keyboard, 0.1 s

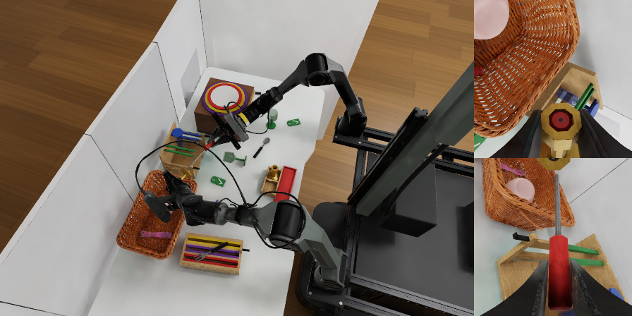R -92 956 643, -78 25 -57, -55 -70 45, 15. L -202 925 455, -38 65 66, -49 -75 46, 27. Camera 1107, 0 85 52, 100 0 0

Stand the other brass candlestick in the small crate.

R> x15 L> a1 f2 w2 x27
